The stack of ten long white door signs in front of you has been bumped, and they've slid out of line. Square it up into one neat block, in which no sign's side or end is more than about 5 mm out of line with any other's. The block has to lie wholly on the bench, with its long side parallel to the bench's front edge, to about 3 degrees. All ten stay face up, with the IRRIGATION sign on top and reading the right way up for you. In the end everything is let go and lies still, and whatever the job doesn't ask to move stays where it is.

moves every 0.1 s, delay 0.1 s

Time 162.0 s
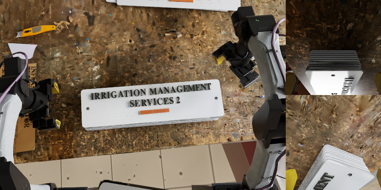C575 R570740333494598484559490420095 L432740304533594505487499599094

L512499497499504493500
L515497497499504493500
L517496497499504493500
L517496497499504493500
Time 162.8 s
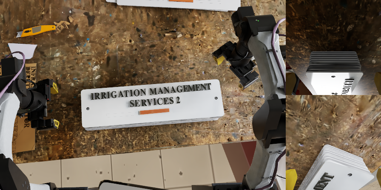C575 R570740333494598484559490420095 L431740304536593505488499599094

L509498498499502497500
L505499498
hold
hold
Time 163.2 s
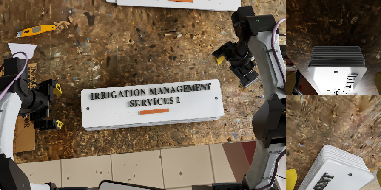C575 R570740333494598484559490420095 L434740303539592503490501600094

hold
hold
hold
hold
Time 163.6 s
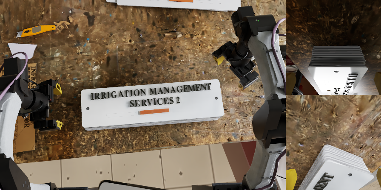C575 R570740333494598484559490420095 L434740303539592503490501600094

hold
hold
hold
hold
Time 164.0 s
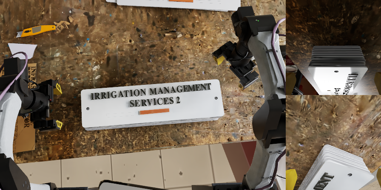C575 R570740333494598484559490420095 L434740303539592503490501600094

hold
hold
hold
hold
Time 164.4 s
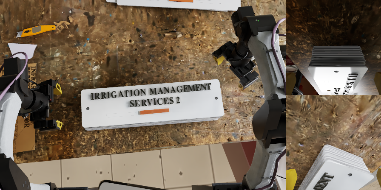C575 R570740333494598484559490420095 L434740303539592503490501600094

done
